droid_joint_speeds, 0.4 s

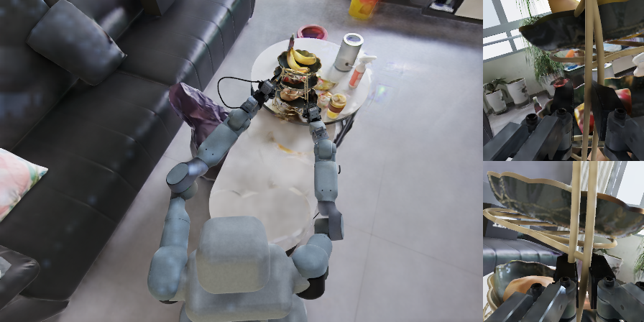R joints -23 62 23 60 13 12 -18, 819 -362 219, 95 20 25, 12 -94 31, 8. L joints -19 -91 45 -38 -56 -7 3, 833 -234 333, 71 -69 14, -64 -72 -28, 14. Camera -83 -26 1213, 48 -1 -87, -5 -100 -2

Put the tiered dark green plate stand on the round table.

[0.01, 0.00, 0.00, 0.00, 0.00, -0.03, -0.01, 1.00, 0.02, 0.05, 0.08, -0.06, -0.05, -0.05, -0.03, 0.73]
